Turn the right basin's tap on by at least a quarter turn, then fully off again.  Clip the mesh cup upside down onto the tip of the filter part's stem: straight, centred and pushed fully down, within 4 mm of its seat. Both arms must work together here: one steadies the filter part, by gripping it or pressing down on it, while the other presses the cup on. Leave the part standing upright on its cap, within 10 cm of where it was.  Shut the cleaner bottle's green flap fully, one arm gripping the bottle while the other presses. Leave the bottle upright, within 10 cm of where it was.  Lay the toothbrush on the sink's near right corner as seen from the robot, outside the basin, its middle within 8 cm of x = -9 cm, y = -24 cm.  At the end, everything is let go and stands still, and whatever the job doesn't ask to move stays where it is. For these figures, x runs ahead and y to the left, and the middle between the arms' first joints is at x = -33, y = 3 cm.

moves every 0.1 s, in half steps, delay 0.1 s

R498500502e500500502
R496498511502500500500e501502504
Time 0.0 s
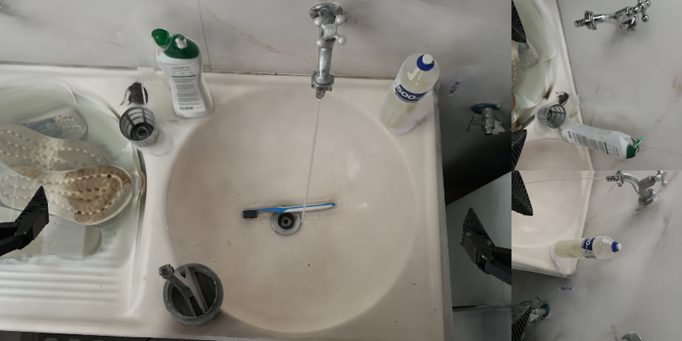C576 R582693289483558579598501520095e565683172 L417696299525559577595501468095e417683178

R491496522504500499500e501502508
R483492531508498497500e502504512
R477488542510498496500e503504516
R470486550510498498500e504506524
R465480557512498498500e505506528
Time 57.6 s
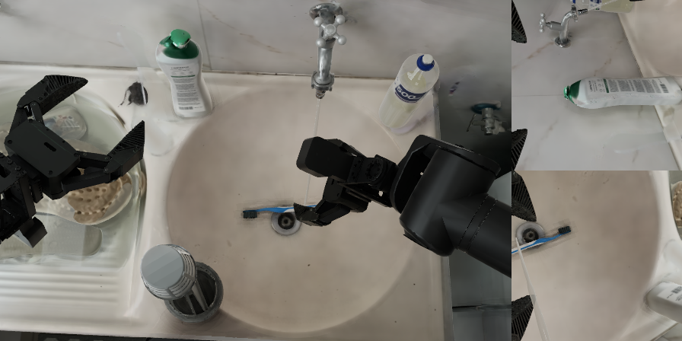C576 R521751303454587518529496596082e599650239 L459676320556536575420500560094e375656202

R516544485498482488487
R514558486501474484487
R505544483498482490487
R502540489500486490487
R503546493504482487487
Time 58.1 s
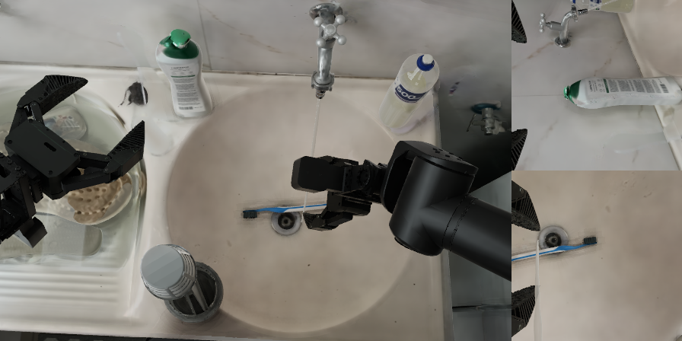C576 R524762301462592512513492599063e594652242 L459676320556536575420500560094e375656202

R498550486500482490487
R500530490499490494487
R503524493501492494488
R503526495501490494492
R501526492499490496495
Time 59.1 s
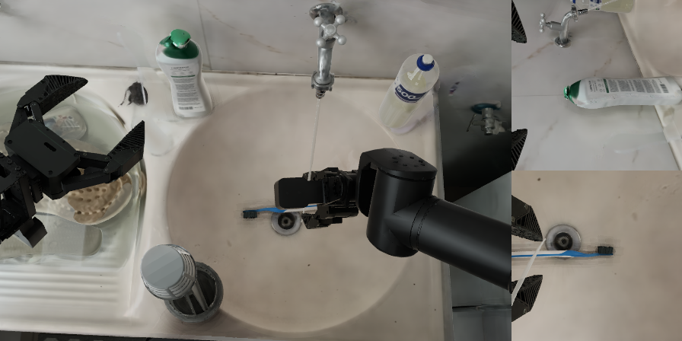C576 R523774299471595508494490599043e586655246 L459676320556536575420500560094e375656202

R505514495500496498500
R505512495
R503508493
R503504493
R505504495
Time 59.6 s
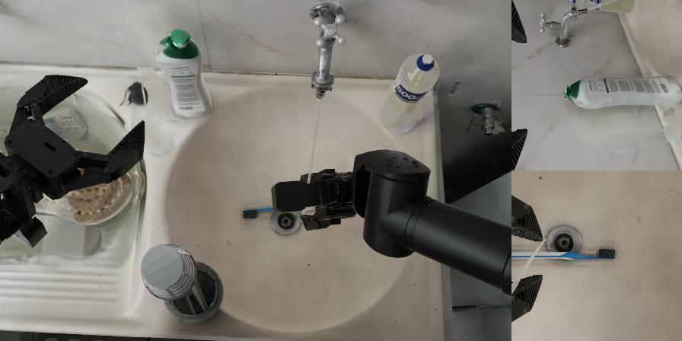C576 R522776299472596508492489599043e584656247 L459676320556536575420500560094e375656202

R505504495
R505504495
R504500499
R504500501
hold
hold
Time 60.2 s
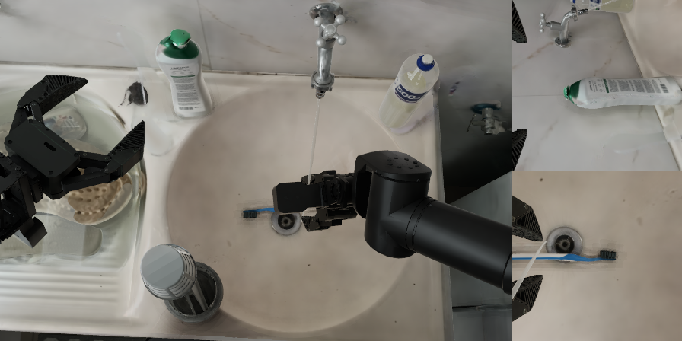C576 R523776298471596508492490599043e583657247 L459676320556536575420500560094e375656202

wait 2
R492518501
R482538501
R477546496
R477542494
R486536498
R486530498
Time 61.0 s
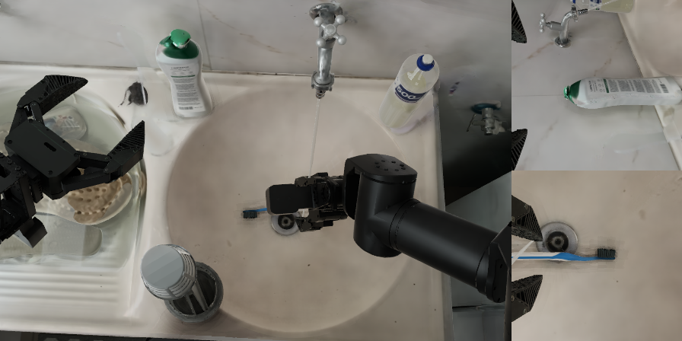C576 R520785299471595508493490599043e576661247 L459676320556536575420500560094e375656202

R489528498
R488528498
R493518497500500498460
R495508495500500498460
R497502496500500500466
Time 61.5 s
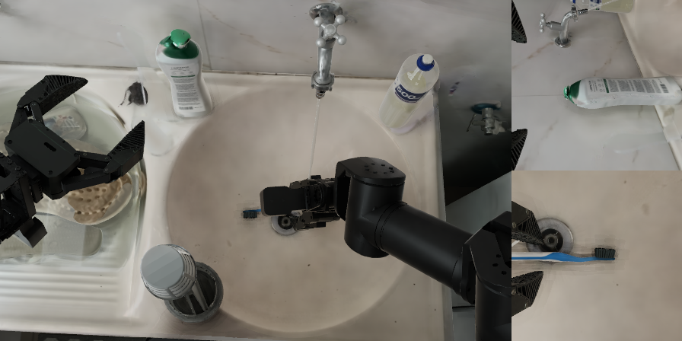C576 R518790299472596508493490599014e571664246 L459676320556536575420500560094e375656202

R495502497500500500486
R495502497500500500489
R497502496500500500489
R497502496500500500489
R503478495
R509452494
R522422498
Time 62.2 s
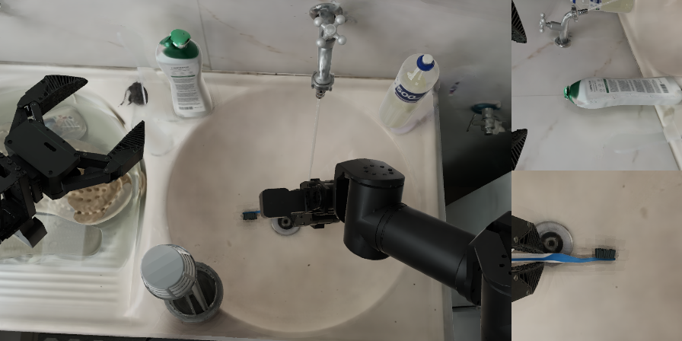C576 R519786298472596508493490599011e576661246 L459676320556536575420500560094e375656202

R532408495
R536402488
R538402484
R525440492
R510478500
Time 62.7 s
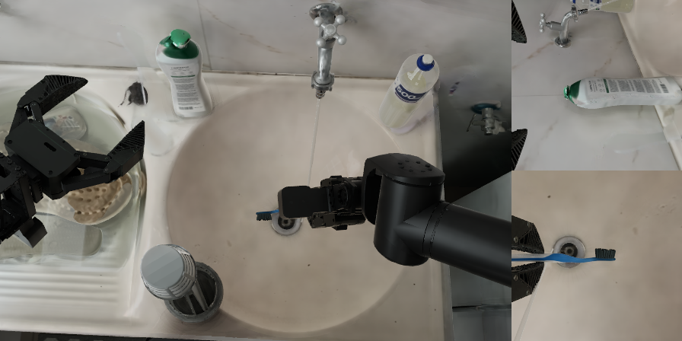C576 R526765295472596508493489599011e592650245 L459676320556536575420500560094e375656202

hold
hold
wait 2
R506470497500490500490
R511444492500480500490
R519412495502470502490
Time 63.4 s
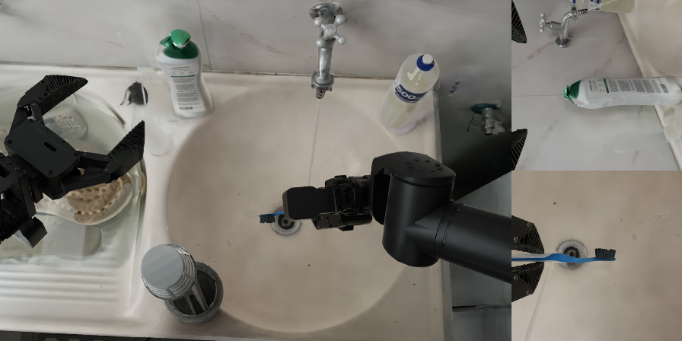C576 R527760293471596505486490599011e597645244 L459676320556536575420500560094e375656202

R525396490502464500490
R533394490502464500490
R533400488502462502490
R541424481502462500490
R546444474502464500490
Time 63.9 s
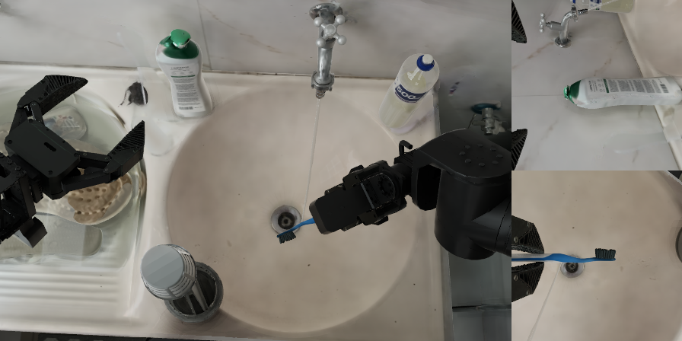C576 R534736287470595495453490588011e608631241 L459676320556536575420500560094e375656202

R553470463500464502490
R560486458500466502490
R544500472500482498490
R542504473498480498490
R546502460498468502490
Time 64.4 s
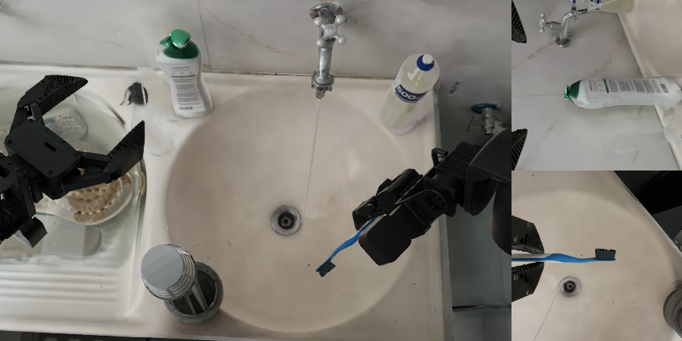C576 R544732278471595486431490571011e614625234 L459676320556536575420500560094e375656202

R546506472498480500490
R546506470498480500490
R550504457498470500490
R543506468498480498490
R542504471498480500490
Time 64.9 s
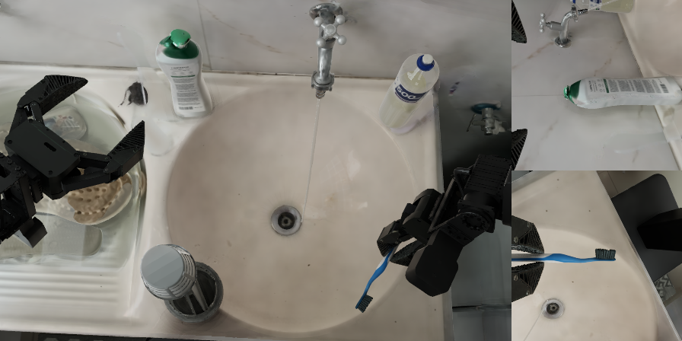C576 R555733268475594478417490555011e617624230 L459676320556536575420500560094e375656202

R550504459498470502490
R541506469500478500490
R540510471500480500490
R544514460498472502490
R536536472498482498490
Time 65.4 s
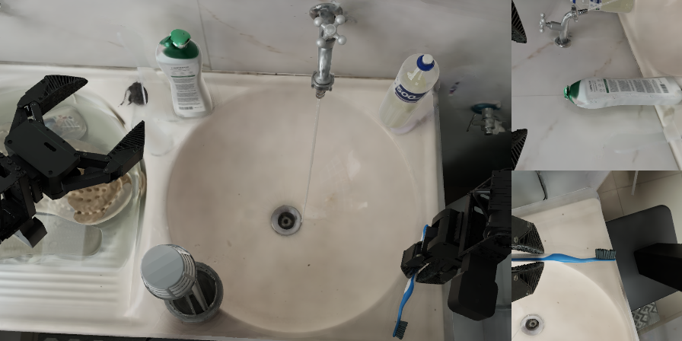C576 R565734259479594472406489533011e617625229 L459676320556536575420500560094e375656202

R516552487498494498490
R503548491
R503538491
R501530496
R501526496
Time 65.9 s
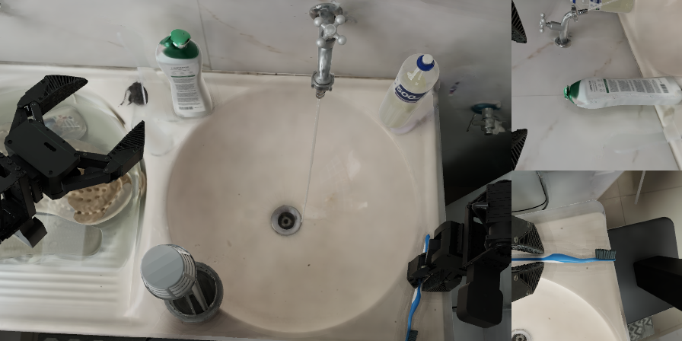C576 R567744258480593471405489530011e615628231 L459676320556536575420500560094e375656202

R501516496
R502508498
R502504500500500500518
R500502498500500500518
R502502498500498500515
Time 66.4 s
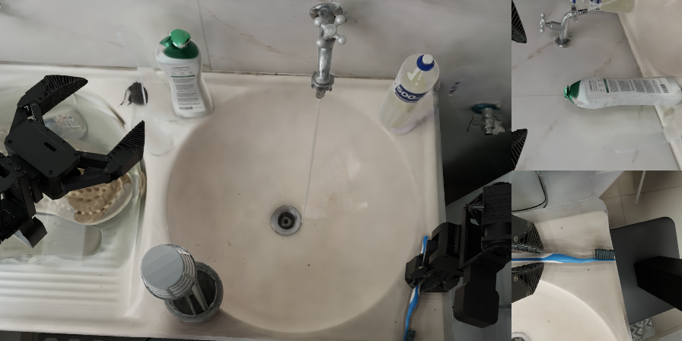C576 R567746258480593471405489531021e615629232 L459676320556536575420500560094e375656202

R502502498500498500507
hold
hold
hold
hold
R500476500500500500540
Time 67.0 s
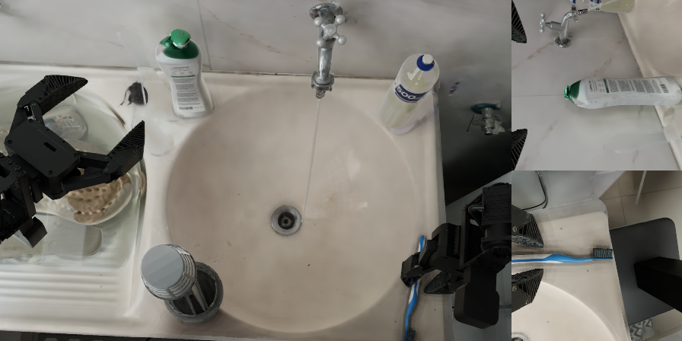C576 R568746257480593470405489530028e615628231 L459676320556536575420500560094e375656202

R500452500500500500540
R499426504500502500539
R499412508502502502521
R498402511504500501510
R499400508
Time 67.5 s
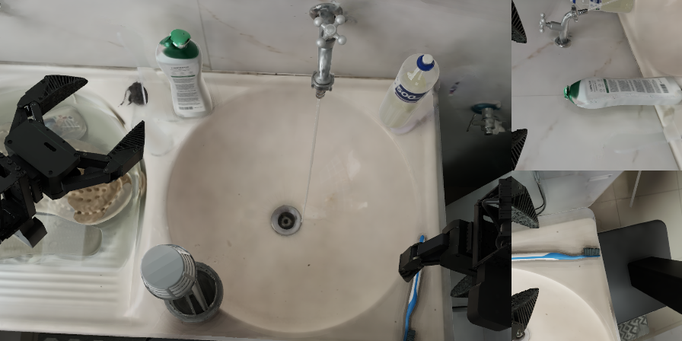C576 R568729256481593469405491530075e619623226 L459676320556536575420500560094e375656202

R497438509
R499478508
R500496502
hold
hold
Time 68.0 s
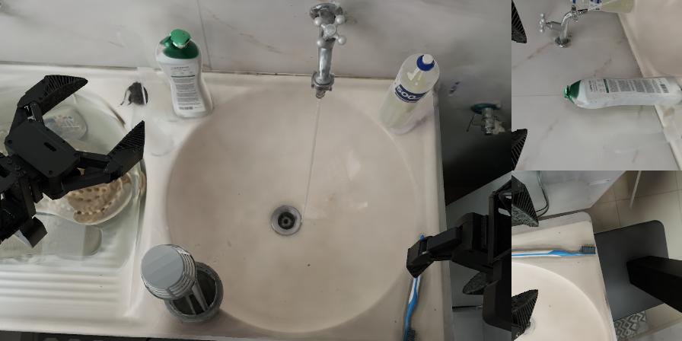C576 R568721257481594470405490530075e621619222 L459676320556536575420500560094e375656202

hold
hold
hold
hold
hold
